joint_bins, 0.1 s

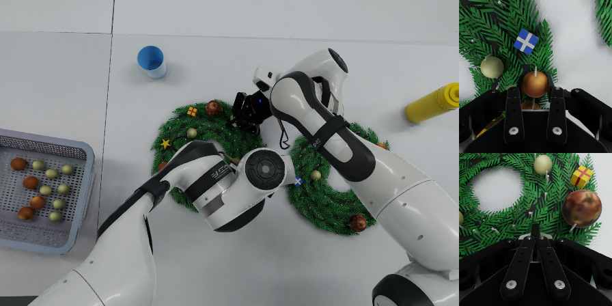R joints 5 50 19 -73 35 116 -108, 646 -7 31, -26 66 -70, 94 35 -1, 0. L joints -35 29 -16 -97 11 125 -18, 482 -60 37, 0 1 -100, -55 -83 -1, 34. Camera 435 1 867, 15 -1 -99, 2 -100 1

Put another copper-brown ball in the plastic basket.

128 128 128 128 128 128 128 1 128 126 127 129 127 125 128 98
